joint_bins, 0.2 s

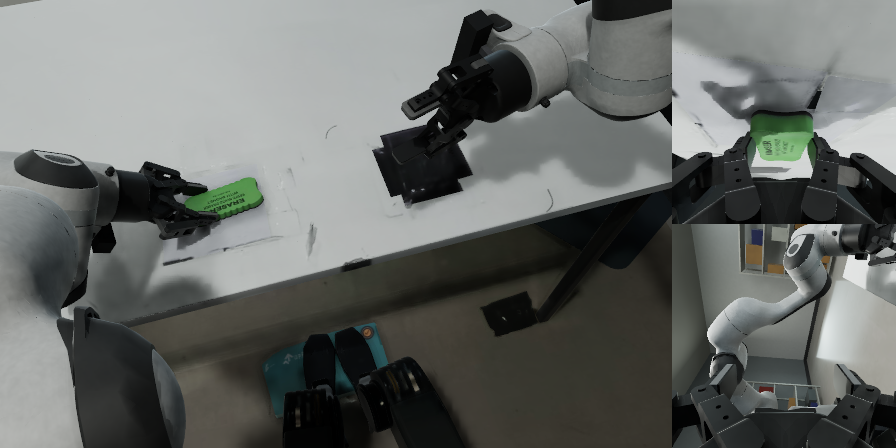R joints -59 64 72 -96 26 101 -70, 587 -88 283, -30 95 -5, 11 -1 -99, 85. L joints 2 51 7 -83 -66 116 -98, 727 182 26, 15 -75 -65, 98 18 1, 47. Camera 209 86 769, 50 -12 -86, -24 -97 0

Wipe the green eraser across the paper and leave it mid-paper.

133 135 124 124 147 131 156 255 136 129 132 129 129 121 131 23
